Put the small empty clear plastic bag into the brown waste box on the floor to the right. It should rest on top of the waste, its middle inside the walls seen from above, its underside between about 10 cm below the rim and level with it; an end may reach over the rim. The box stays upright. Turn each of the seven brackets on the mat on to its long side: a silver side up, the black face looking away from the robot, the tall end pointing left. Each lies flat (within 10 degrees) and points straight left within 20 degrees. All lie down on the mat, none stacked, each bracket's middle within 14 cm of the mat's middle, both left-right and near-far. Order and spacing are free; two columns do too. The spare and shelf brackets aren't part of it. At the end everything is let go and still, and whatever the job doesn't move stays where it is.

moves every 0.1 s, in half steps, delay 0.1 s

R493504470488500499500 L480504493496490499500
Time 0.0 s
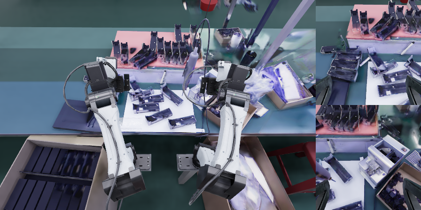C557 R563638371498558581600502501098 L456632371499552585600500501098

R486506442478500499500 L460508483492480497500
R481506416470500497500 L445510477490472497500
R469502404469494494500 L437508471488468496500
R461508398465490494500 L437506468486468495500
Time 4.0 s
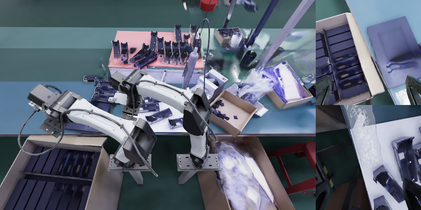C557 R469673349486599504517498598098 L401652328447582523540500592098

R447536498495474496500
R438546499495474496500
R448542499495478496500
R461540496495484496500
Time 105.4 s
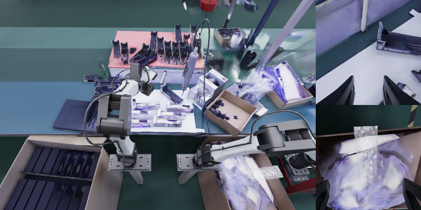C557 R661712294512599501508500400098 L494685400540574554580500440039

L555498543528518479500
L549500534524516481500
L544500531520514483500
L535502524517512488500
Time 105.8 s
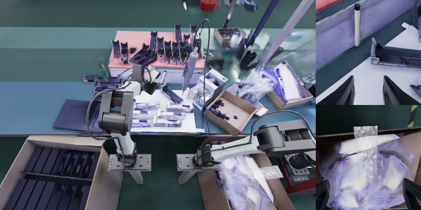C557 R661712294512599501508500400098 L500685404549566557576500436039

L532504521518512486500
L531508518518514483500
L532512517519516482500
L532514517520518480500
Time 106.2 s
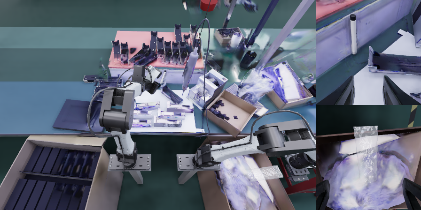C557 R661712294512599501508500400098 L502685406554561558574499433039

L528508516520516483500
L522502514517512488500
L518496513514510491500
L514498511512508491500
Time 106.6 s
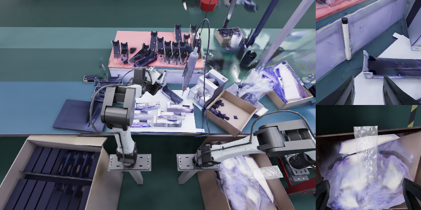C557 R661712294512599501508500400098 L505686407559556558571498429039

L511502508510506493500
L510504510509506494500
L507504508508504496500
L504498508507502498500
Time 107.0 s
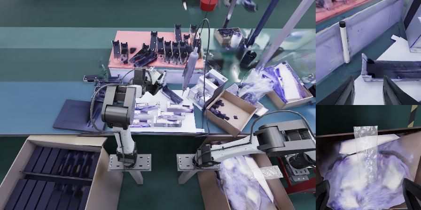C557 R661712294512599501508500400098 L506687407562554557569498428039

L502492507507502498500
L501492506
L498496503
L497502500
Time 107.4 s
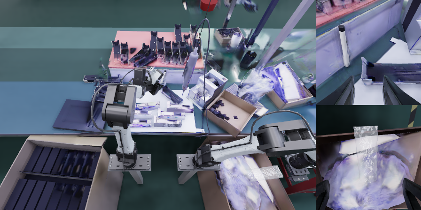C557 R661712294512599501508500400098 L507686408563551558568499427039

L497504500
L497504500
L498504499
hold
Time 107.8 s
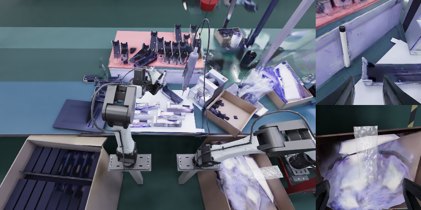C557 R661712294512599501508500400098 L507686408563551558568499427039

hold
L507516518503496500500
L515530536507492500500
L523556540504494501500
L526564535504494501500
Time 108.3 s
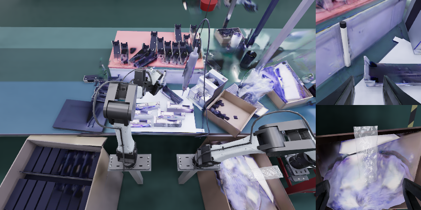C557 R661712294512599501508500400098 L507693410562552559569498428039

L522534527507496500500
L515518524507496500500
L508512519507496500500
L506512515
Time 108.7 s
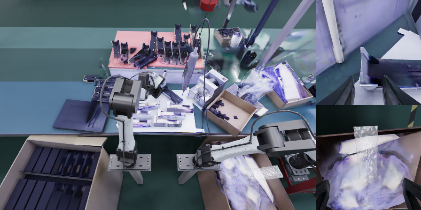C557 R661712294512599501508500400098 L510700412562552558569498428039

L506512509502498501500
L505502506503498502468
L505502504500498503468
L505504504500498503483
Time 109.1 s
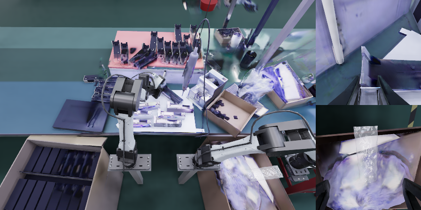C557 R661712294512599501508500400098 L510701412563551558569497428017

L502506504501498506490
L501506506501498506490
L502506504501498506490
L497502500493492510490
L492498494485488516490
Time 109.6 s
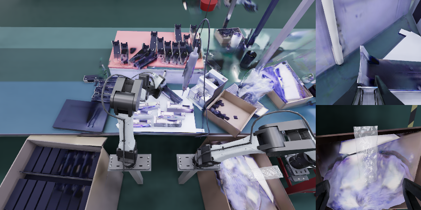C557 R661712294512599501508500400098 L511702412563552558570496428017

L484490491476480525490
L476482485467472530490
L472474481462468534490
L467468480462464534490
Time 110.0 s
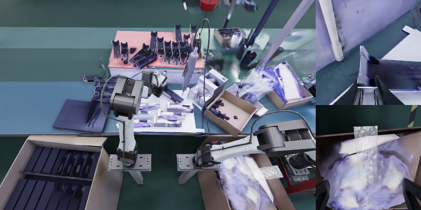C557 R661712294512599501508500400098 L511700411551565556576496435017

L466462479462464531490
L464456475463462530490
L460454473462462527490
L461452468462462524490
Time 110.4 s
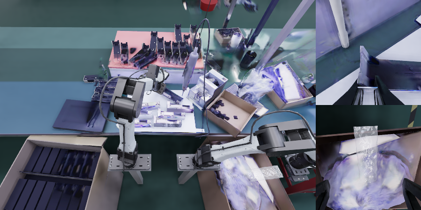C557 R661712294512599501508500400098 L508698409531582548585499447017

L462454467462462521490
L465458464461462518490
L466472459458462516490
L466488452454462515490
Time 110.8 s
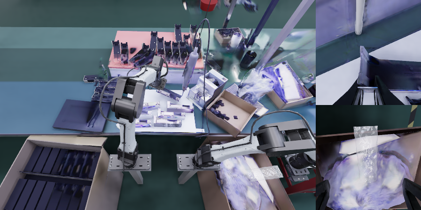C557 R661712294512599501508500400098 L504691407514591538592502461017

L465496449449462515490
L467494448449462512490
L470490450450462510490
L469488447448462509490
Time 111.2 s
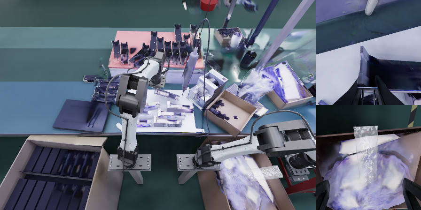C557 R661712294512599501508500400098 L501692404504598518597501476017

L472490447447462508490
L472492447445460507490
L473496450446460505490
L476498452447460501490
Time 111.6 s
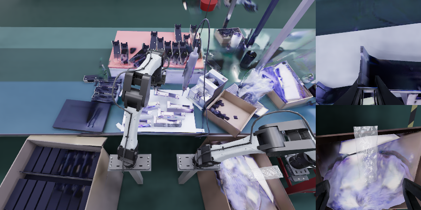C557 R661712294512599501508500400098 L499693402498600499600502491017

L482500457460470497490
L489500462471480496490
L492496467480486497490
L497494478486490495490
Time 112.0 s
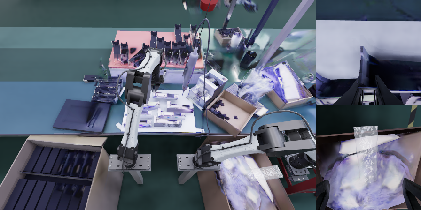C557 R661712294512599501508500400098 L497696400498599486600502500017

L498498483490490497490
L497500488491490496490
L497500488491492496490
L498498489492492497490
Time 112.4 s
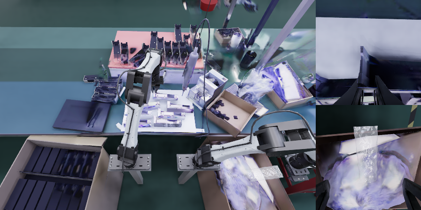C557 R661712294512599501508500400098 L497697400498599485600503501017

L497494488494492495490
L497490488494492495490
L497488488494492495490
L496488485492492497490
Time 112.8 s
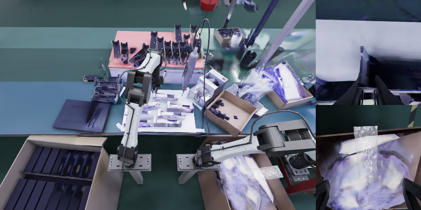C557 R661712294512599501508500400098 L497698401498599485600502501017

L496488485492494497490
L498488486494496498490
L500490490
L501490496
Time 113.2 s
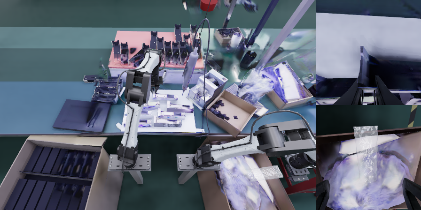C557 R661712294512599501508500400098 L497697399500598482600501504017

L501492498
L500492503
L500494503
L500494503
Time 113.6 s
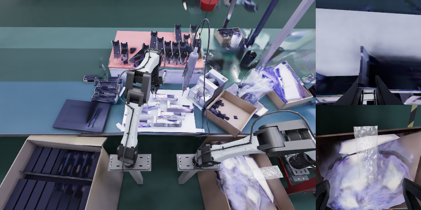C557 R661712294512599501508500400098 L497697399500598481600501504017

L500496503
L499496502
L499496502
L499496502
L499496502
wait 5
L499496502500500500523
L499498502500500500523
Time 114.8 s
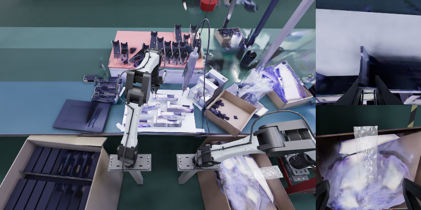C557 R661712294512599501508500400098 L497697399500598481600501504022

L500498500500500500517
hold
hold
hold
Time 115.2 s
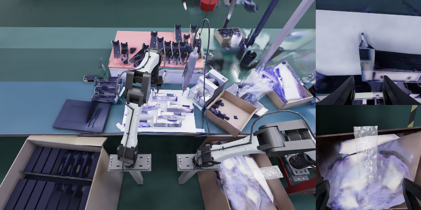C557 R661712294512599501508500400098 L497696399500598482600501504039

L498486503506500502500
L496468509513502502500
L490432503520502503500
L485404496528502503500
L478388479531504506540
L470386463530504507540
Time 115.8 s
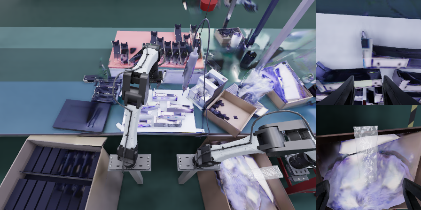C557 R661712294512599501508500400098 L496681399502600496600498504058

L464398448528504509540
L461410438527504508520
L453424425528504509510
L448428419531504508500
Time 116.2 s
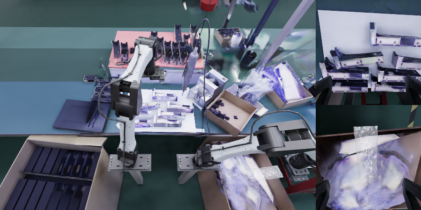C557 R661712294512599501508500400098 L491662387502599512600498503097

L451448429532504507500
L457466448530502507500
L468486469525502506500
L475500486520502507500
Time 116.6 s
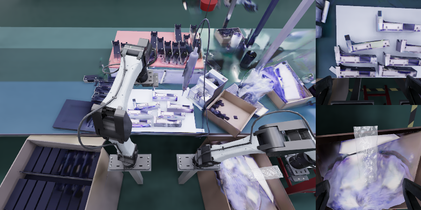C557 R661712294512599501508500400098 L484651371502596526600498501097

L483506502515502506500
L485506506514502505500
L488508506514502505500
L488510503512500507500
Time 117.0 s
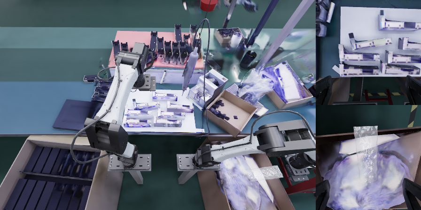C557 R661712294512599501508500400098 L482651367502595531600498501097

L488508506512500507500
L488506509512500507500
L490508510511500506500
L490508510511500506500
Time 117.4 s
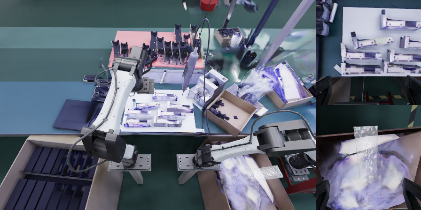C557 R661712294512599501508500400098 L480650364502594535600498500097

L492508511511500506500
L492508517509500504500
L496510522506500505500
L496510525505500504500
